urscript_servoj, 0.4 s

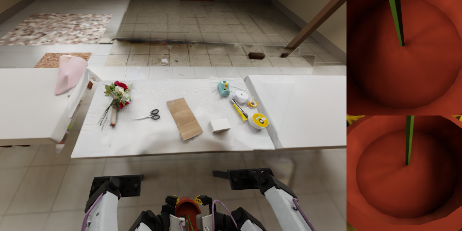R joints 141 137 22 58 39 41, -149 -57 300, 7 76 -65, 100 -5 4, 94. L joints -131 130 23 49 -24 -30, -144 42 296, -1 -64 -77, -100 6 -3, 94. Camera 65 72 971, 45 -5 -89, -4 -100 3
servoj([2.4682, 2.3909, 0.3896, 1.0041, 0.6834, 0.7212]) # right
rq_move(0) # right
servoj([-2.2876, 2.2761, 0.4073, 0.8638, -0.4243, -0.5215]) # left
rq_move(0) # left

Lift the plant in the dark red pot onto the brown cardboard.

servoj([2.4060, 1.9592, 0.2842, 0.7002, 0.7004, 0.6472]) # right
servoj([-2.2345, 1.8339, 0.3756, 0.5545, -0.3953, -0.4890]) # left
rq_move(1) # left
